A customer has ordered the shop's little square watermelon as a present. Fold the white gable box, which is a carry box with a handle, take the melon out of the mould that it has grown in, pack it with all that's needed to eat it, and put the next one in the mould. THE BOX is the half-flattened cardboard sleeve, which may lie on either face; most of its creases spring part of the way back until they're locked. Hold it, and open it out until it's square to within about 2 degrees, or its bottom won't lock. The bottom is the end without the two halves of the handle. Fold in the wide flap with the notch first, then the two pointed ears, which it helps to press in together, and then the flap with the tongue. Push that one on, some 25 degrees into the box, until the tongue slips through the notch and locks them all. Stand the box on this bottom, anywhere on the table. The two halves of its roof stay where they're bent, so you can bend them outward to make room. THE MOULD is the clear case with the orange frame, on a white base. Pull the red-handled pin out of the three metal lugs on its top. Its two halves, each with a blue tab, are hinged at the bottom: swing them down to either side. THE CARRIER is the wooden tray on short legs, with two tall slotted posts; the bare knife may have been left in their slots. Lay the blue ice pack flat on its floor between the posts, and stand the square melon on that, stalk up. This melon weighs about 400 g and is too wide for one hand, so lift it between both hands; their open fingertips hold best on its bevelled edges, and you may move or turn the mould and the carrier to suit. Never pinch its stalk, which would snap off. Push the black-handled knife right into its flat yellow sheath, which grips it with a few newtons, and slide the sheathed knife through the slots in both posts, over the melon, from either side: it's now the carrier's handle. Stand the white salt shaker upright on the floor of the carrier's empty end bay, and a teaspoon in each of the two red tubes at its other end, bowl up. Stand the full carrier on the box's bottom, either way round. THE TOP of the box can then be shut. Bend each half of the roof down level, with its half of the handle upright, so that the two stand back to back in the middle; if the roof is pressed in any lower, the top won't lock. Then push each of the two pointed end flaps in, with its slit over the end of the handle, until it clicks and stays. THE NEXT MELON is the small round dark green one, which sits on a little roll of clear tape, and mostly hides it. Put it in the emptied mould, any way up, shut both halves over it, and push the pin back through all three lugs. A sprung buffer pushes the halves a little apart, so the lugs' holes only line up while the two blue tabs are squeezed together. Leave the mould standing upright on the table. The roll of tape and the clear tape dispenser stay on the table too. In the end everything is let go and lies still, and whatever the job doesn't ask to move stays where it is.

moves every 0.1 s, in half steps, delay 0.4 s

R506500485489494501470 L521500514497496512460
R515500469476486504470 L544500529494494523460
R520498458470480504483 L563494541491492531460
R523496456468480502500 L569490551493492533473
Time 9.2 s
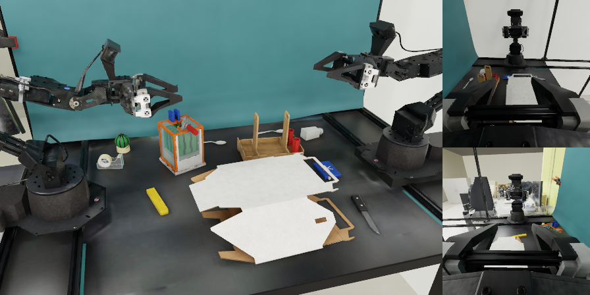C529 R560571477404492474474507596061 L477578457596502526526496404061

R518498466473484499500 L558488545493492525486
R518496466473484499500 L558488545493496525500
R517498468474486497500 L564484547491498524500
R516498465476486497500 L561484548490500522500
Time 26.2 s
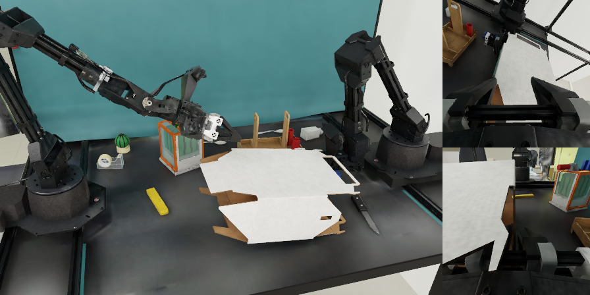C529 R539639466404505473473503596003 L506605449589540521537461416060

R503508505 L443516451506504477500
R501504504 L439520450508508477500
L442522455510508480500
L455546462514508494500
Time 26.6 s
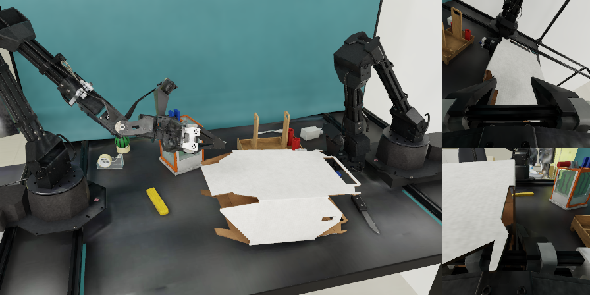C529 R540640467404507473474503596003 L499604441594526524533457416060

L460572472519508505500
L465584478523508513500
L474590489524506519500
L482594497522504525500
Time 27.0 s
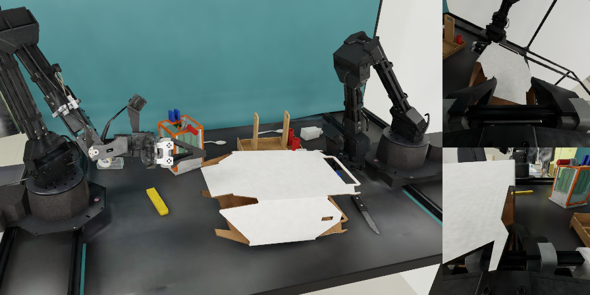C529 R540640467404508474474504596003 L489605431598509520522456413060

L486586504520500526500
L488586505520500526500
L490592506520500526500
L493586504518500526500
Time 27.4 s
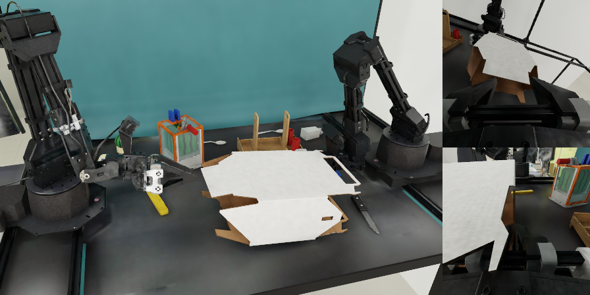C529 R540641467404508474474504596003 L486616428597514517521467408060

L495578503516502523500
L493572504515500521500
L492566506514500518500
L494554507510500515500
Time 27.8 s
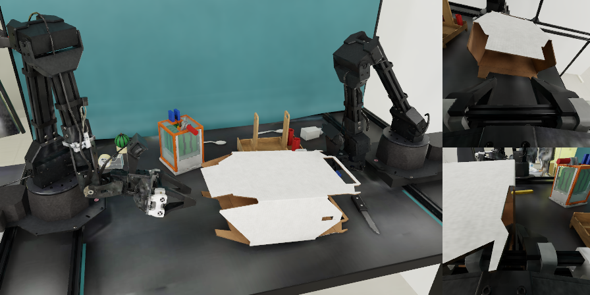C529 R540641467404508474474504596003 L486631428594526520525481405060

L492544506509500513500
L492530506506500508500
L492526506506500508500
L492524508506500508500
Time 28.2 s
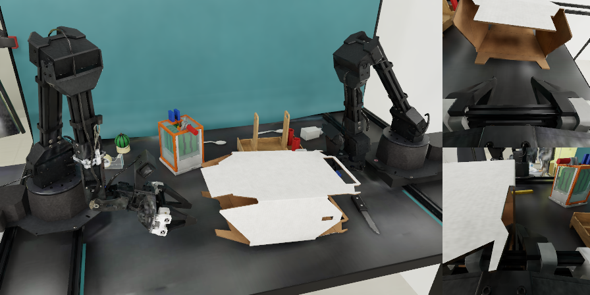C529 R540641467404508474474504596003 L486643428591536522526492404060

L491524510506500508500
L492522508506500508500
L492524508506500508500
L492522508505498505500
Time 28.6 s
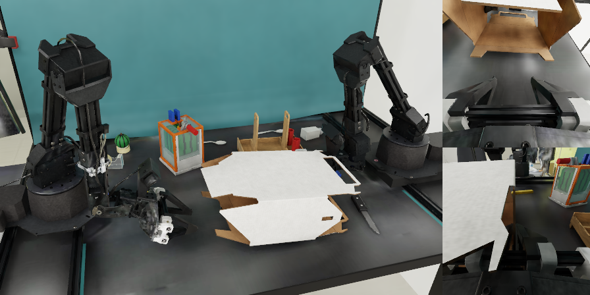C529 R540641467404508474474504596003 L486646428589538523527496404060

L489520509505498505500
L489514509505500505500
L489508509
L489506509
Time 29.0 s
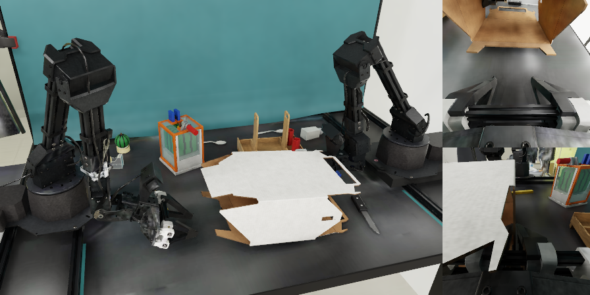C529 R540641467404508474474504596003 L486650428588541523526498404060

L490506507
L489506509
L489506509
L492504508
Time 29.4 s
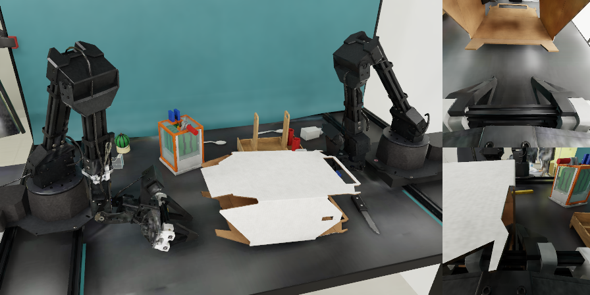C529 R540641467404508474474504596003 L486651428588541524526499404060

L492502506
L494502507
L495502505
L497502503
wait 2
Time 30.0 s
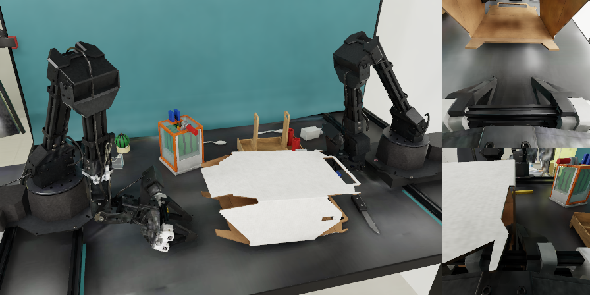C529 R540641467404508474474504596003 L485651428588542524526500404060

R502500501499502502498 L523498506
R504496499 L548496514499498498500
R504498499 L571494520
R505500497 L587488516495498495500
R503502497 L564488508497500495500
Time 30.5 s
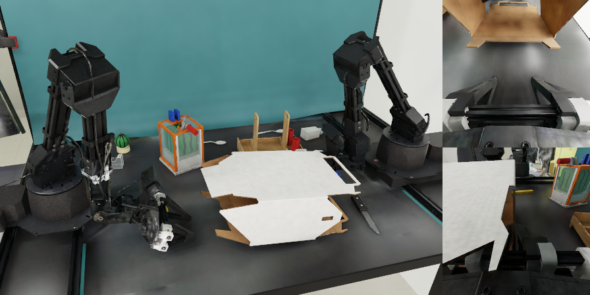C529 R540641467404508474474503597003 L485651428587543524525502403060

R503502497 L563484505497500495500
R503502497 L572480504498502493500
R501502496 L565462506497500489500
R501500496 L550444508497498487500
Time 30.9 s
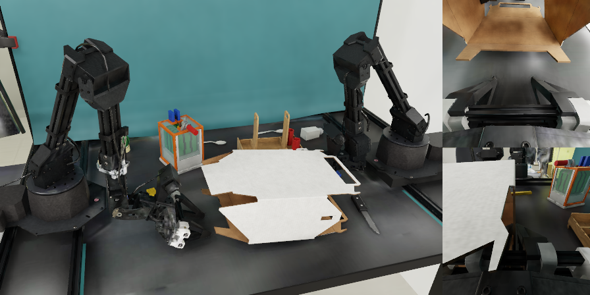C529 R540640468403507475475503597003 L495652433587543526528502404060

L546440500499500481500
L549440501501502473500
L552448506504500472500
L556454509504500472500
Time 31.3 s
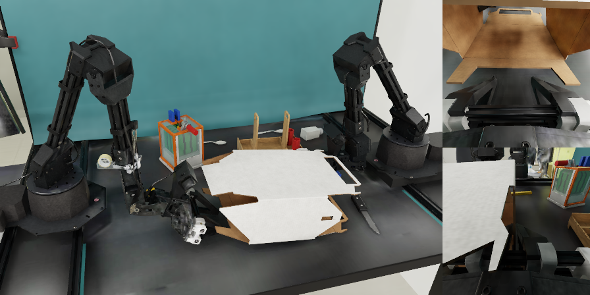C529 R541640468403507475475503597003 L503650434587542525527502404060

L529464502502498478500
L501464496500498484500
R498506499501500496498 L469466485499500489500
R494510498502500492498 L443468474497502495500
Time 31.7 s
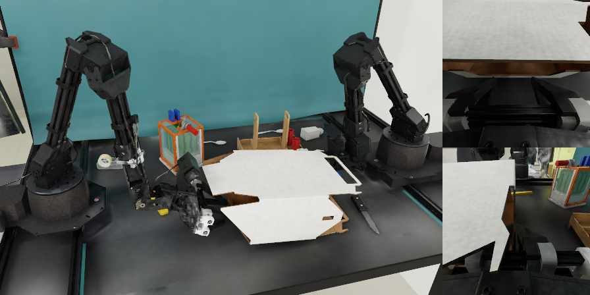C529 R541640467404507474475503597003 L508643435591532525526501403061

R492512498503500488498 L432466468495502496500
R492502498502500492498 L451474474495502496500
R492500498502500492498 L471454484
R492502498504500493498 L483438493
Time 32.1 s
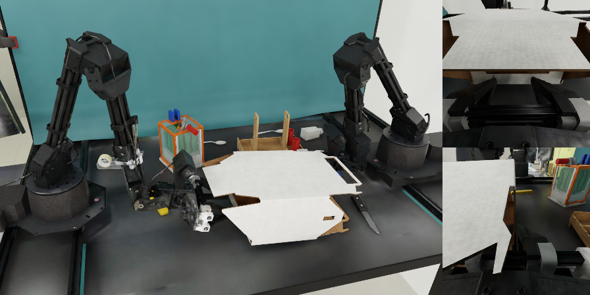C529 R541642467404510475475503597003 L504639434593525526527502404061

R492506498504500493498 L488434492
R494508498502500492498 L490446491
R496506499 L500456492
R496506501 L507464496
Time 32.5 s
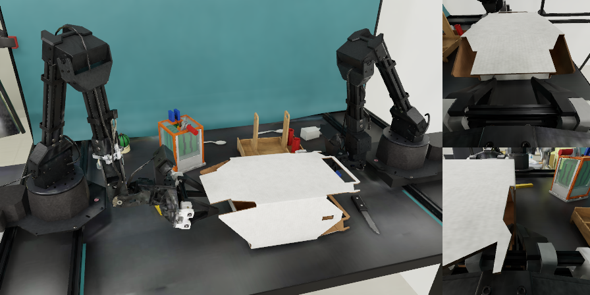C529 R540643467404516475475504597003 L497632432593525526527500404061

R498504501 L512470495
R498504501 L513474497
R496504499 L515474498
R496504499 L517472499499498498500
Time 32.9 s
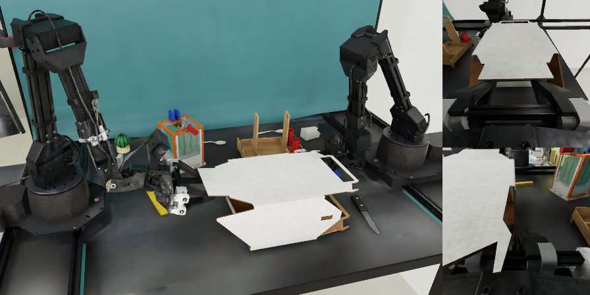C529 R539643467405518475476504597003 L496625432593525526526500404061

R498506501 L519470497
R498506499 L519470497
R498506499 L519474497495500495500
R498504501 L518478495495500495500
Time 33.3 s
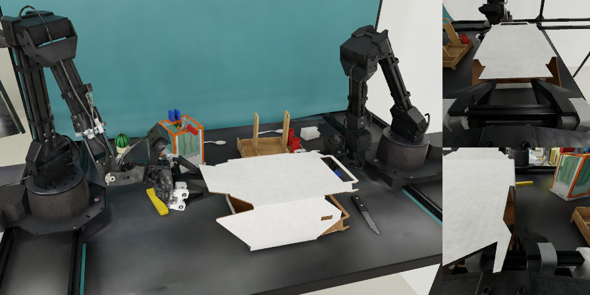C529 R539643467405518475476504597003 L496622432593527526526501403061

R498504501 L516484494
R498506499 L515484492497500495500
R496506499 L514484494497500495500
R496506501 L514484494498500493500
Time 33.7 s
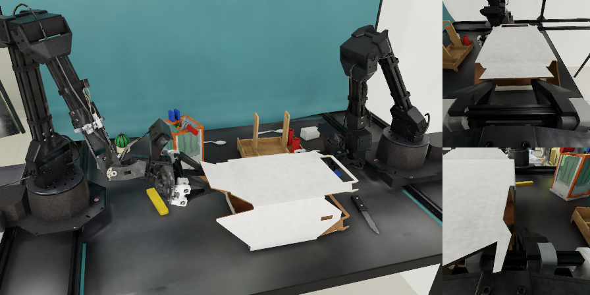C529 R539643467405518475476504597003 L496621433593527526527501404061

R498506499 L512488493
R498506499 L507492496
R498506501 L503498497
R498506499
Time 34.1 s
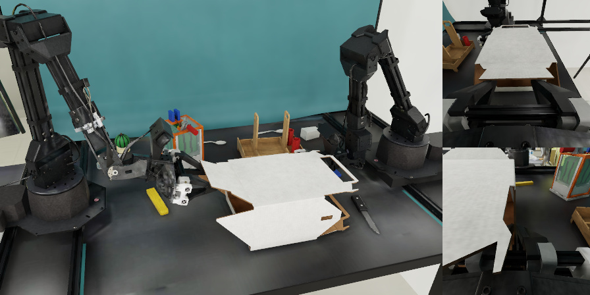C529 R539643467405518475476504597003 L497620432593526526527500404061

R498506501
R498506499
R498506501
R498504501 L498496499
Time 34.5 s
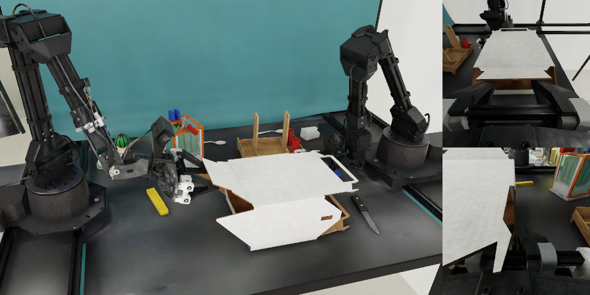C529 R539643467405518475476504597003 L498619432593525526527500404061

R498504499 L496494501
R496506499 L471512500
R498506499 L450532500
R498506499 L438544499
R498506501 L449564502
R498506501 L460576508
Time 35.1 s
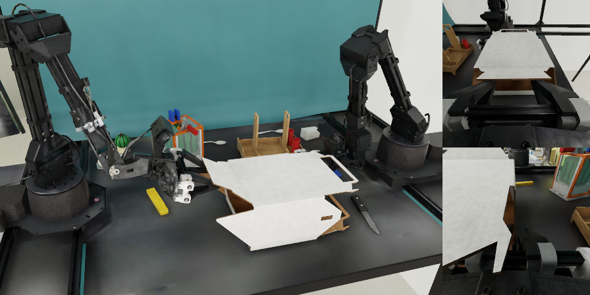C529 R539643467405518475476504597003 L498618432594524526527498404061

R498506499 L466586511503502505500
R498506499 L474558509503502505500
R498506499 L473534536505502505500
R498506501 L468522564
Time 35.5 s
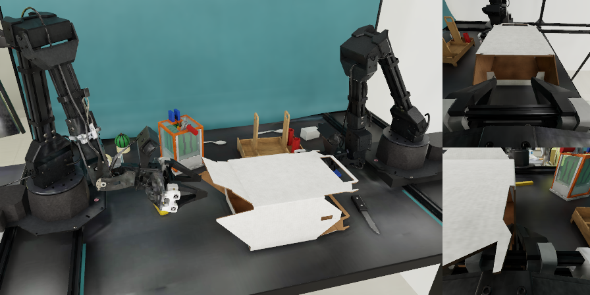C529 R539643467405518475476504597003 L490627432594523526528497404061

R498506501 L464522583503498503500
R498506499 L489514582503496503500
R498506499 L515508573
R498506501 L542504543503498505500
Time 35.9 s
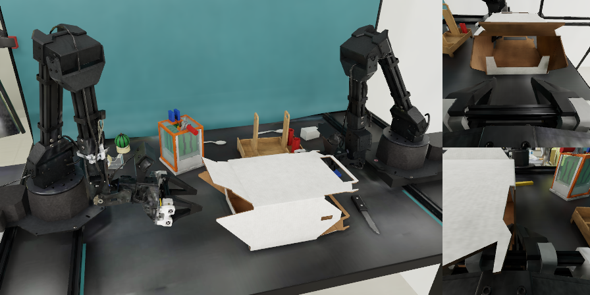C529 R539643467405518475476504597003 L488634433594524524525497403061

R498506499 L563500513
R498506499 L548498493
R498504501 L544496475
R498504499 L547496459
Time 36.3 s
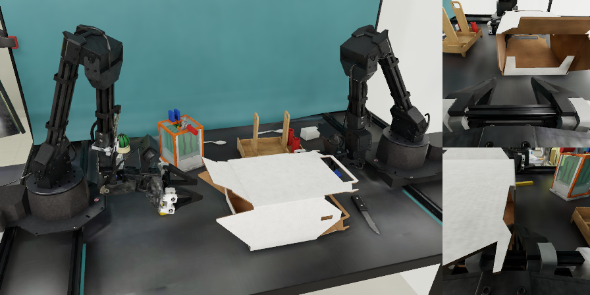C529 R539643467405518475476504597003 L490636448593524527528498404061

R498506499 L557494460
R496506499 L560496473
R498506501 L514498485
R498506501 L470500487
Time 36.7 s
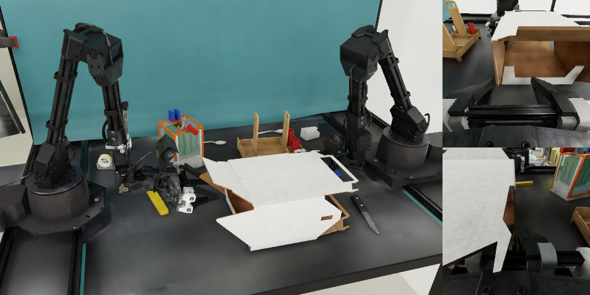C529 R539643467405518475476504597003 L500637445593525527528499404061

R498506499 L435502480
R498506499 L416504481
R498506499 L409500483
R498506499 L430498491
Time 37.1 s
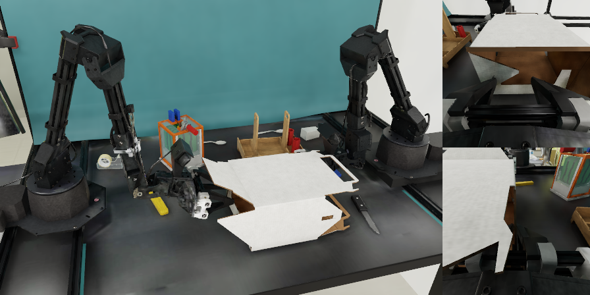C529 R539643467405518475475504597003 L505636440594524526527499404061

R498506501 L448500471
R498506499 L458500451499500504500
R498506501 L467502449
R498506501 L484500448
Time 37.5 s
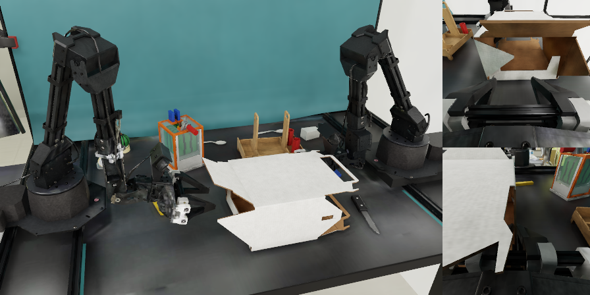C529 R539643467405518475475504597003 L493636436594524525526499403061

R498506501 L498500448
R498506501 L510498428
R498504501 L508498442
R498506499 L522500452
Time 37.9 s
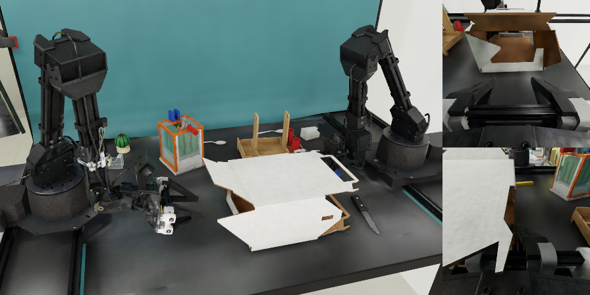C529 R539643467405518475475504597003 L489636427594525524525498403061

R498506499 L537500456
R498506499 L555500482
R498506499 L563500512
R498506499 L557500533
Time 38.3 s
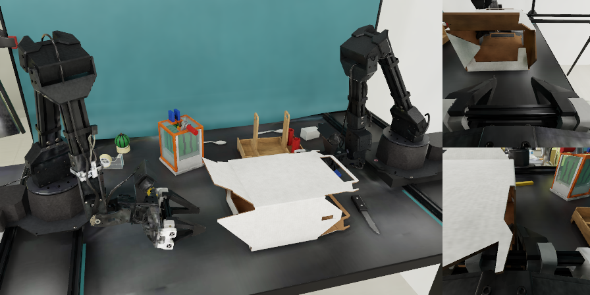C529 R539643467405518475475504597003 L492636416594524524525498403061

R498504501 L541500559504496501500
R498506501 L524500569
R498506501 L511502555
R498506501 L518504553
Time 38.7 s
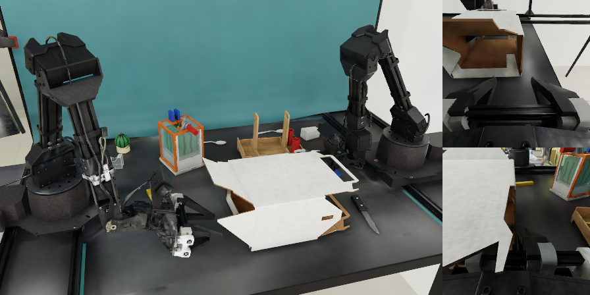C529 R539643467405518475475504597003 L502636414594525525526498403061

R498506499 L531502552
R498506501 L512502547
R498506499 L488500536
R498506501 L450496515
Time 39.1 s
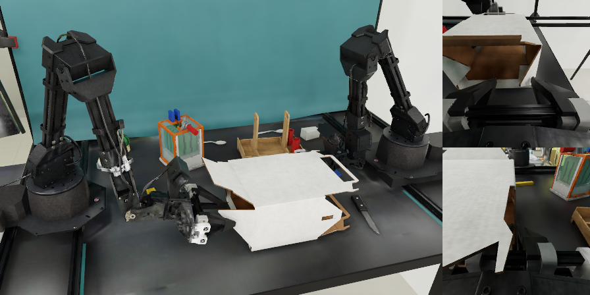C529 R539643467405518475475504597003 L508635422594524524525499403061

R498506501 L424492510
R498506501 L410488502
R498504501 L436492499
R498506499 L439484504
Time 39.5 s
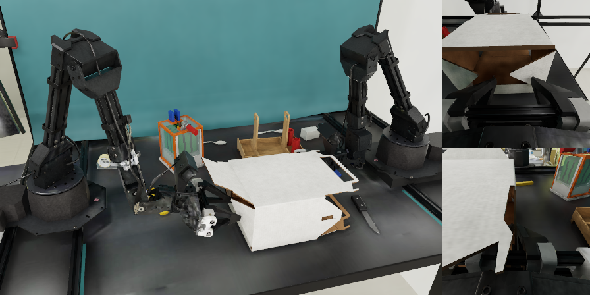C529 R539643467405518475475504597003 L508636428594525525526499404061

R498506501 L429472509
R498506501 L415468505
R498504501 L437450503
R496506501 L460434510
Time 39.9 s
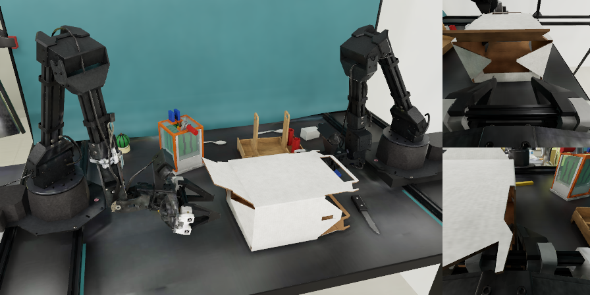C529 R539643467405518475475504597003 L497634427594524525526499403061

R498506501 L475426516
R498504501 L482448514
R498506501 L497458512
R498506501 L509462513
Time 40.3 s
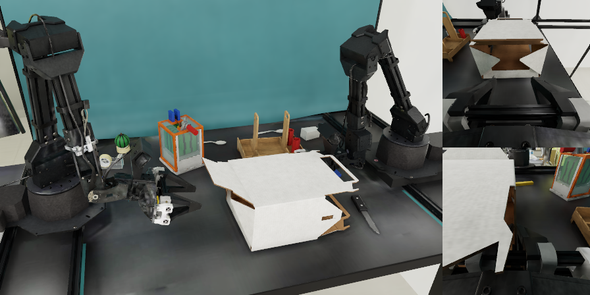C529 R539643467405518475475504597003 L488624427594523525526499403061

R496506501 L515462514
R498506501 L517466513
R498504499 L512480508
R498506501 L514492508
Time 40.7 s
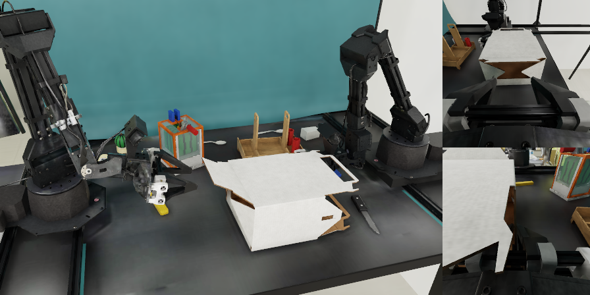C529 R539643467405518475475504597003 L487614428594524524525499403061

R498506499 L517500507
R498506501 L521500508
R498506501 L519502505
R498506501 L519502507
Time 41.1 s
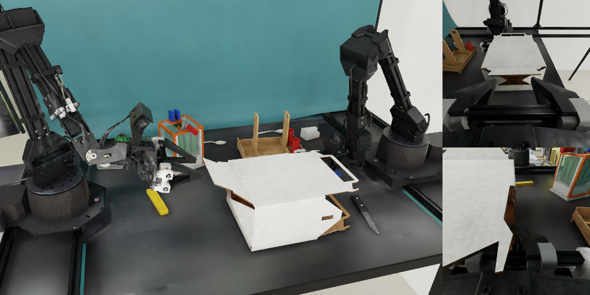C529 R539643467405518475475504597003 L490610429594525525526498403061

R498506501 L517502505
R498504501 L517502507
R498506501 L511504505
R498506501 L507502504
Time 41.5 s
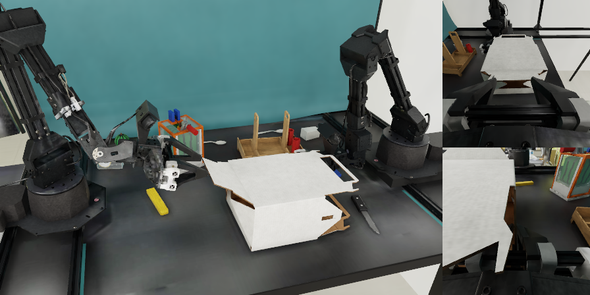C529 R539643467405518475475504597003 L493609430594525525526499403061

R498504501 L504502501
R498506501
R498506501
R498506501 L501504502
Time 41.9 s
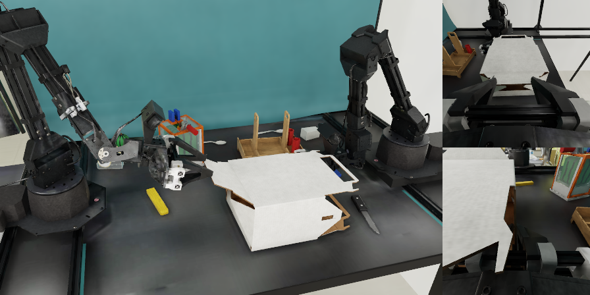C529 R539643467405518475475504597003 L495610431594525525526499403061

R498506501
R498506501
R498506501
R498506501
R498506501
R498506501 L502520501500498500500
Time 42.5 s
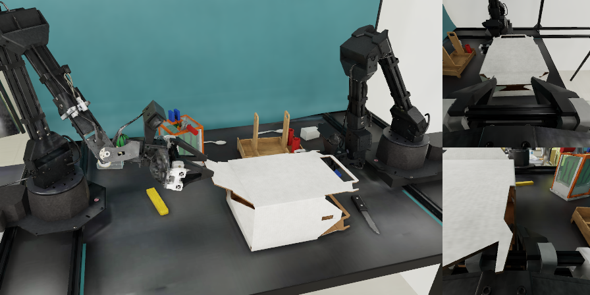C529 R539643467405518475475504597003 L495610431594525525526499403061

R498506501 L504542499
R498506499 L506562500
R498506501 L506572500502498501500
R498504501 L504578501
R498506501 L505578505503498503500
R498506501 L514572508
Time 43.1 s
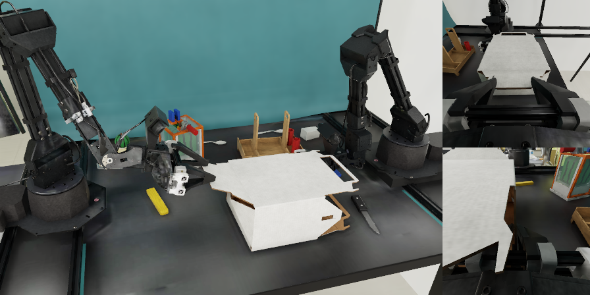C529 R539643467405518475475504597003 L497615430593525526527498404061

R498504501 L528566512
R498504501 L541556518
R496504501 L550548520
R496504501 L554538523
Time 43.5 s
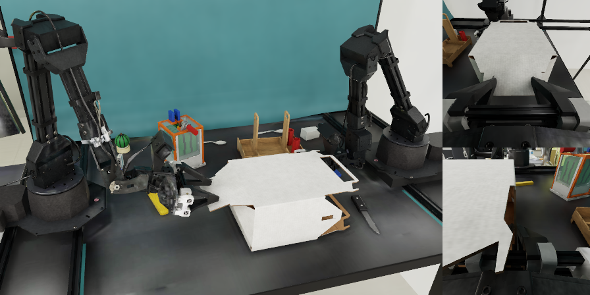C529 R539643467405518475475504597003 L498629431593526527528499404061

R498504501 L554530521
R498504499 L547512519
R498504501 L541500518
R498504501 L535488514
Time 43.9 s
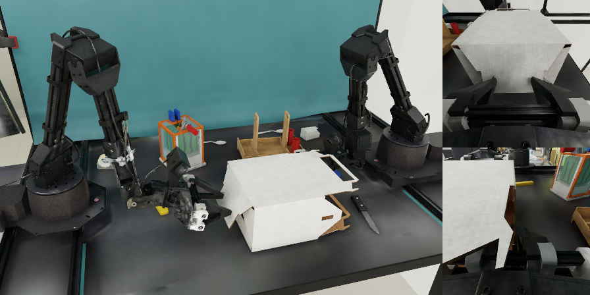C529 R539643467405518475475504597003 L507639433593526527528499404061

R498504501 L534484518
R496502501 L522486519
R496504501 L511486511
R496504501 L504488509
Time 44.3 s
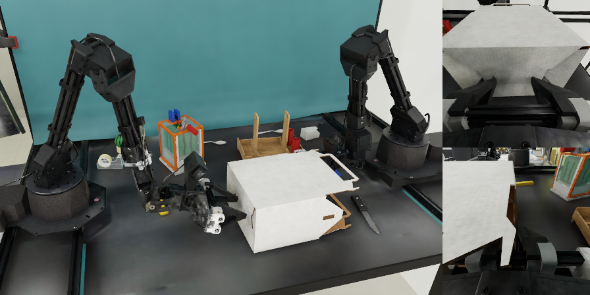C529 R539643467405518475475504597003 L515641435593527526527499404061

R498504501 L504486507
R498504501 L481484503
R498504501 L459480497
R498504501 L439478487
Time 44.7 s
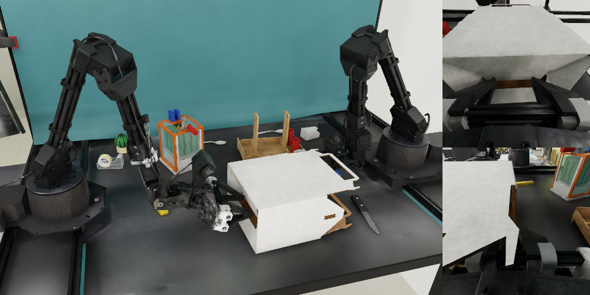C529 R539643467405518475475504597003 L517641436592528526528498404061

R498504501 L436482478
R498504501 L440486477
R496504501 L447490481
R498504501 L454492487
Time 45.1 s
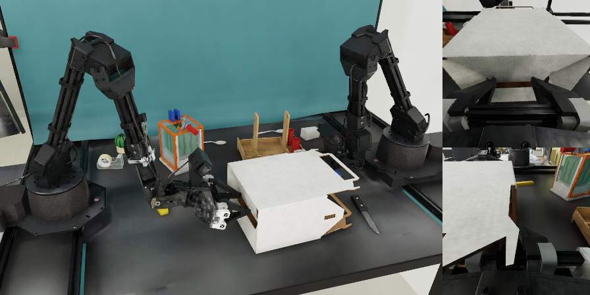C529 R539643467405518475475504597003 L513639436592526528530499405061

R498504499 L467494491
R498504501 L471496492
R498504501 L473496492
R497504503 L471496492
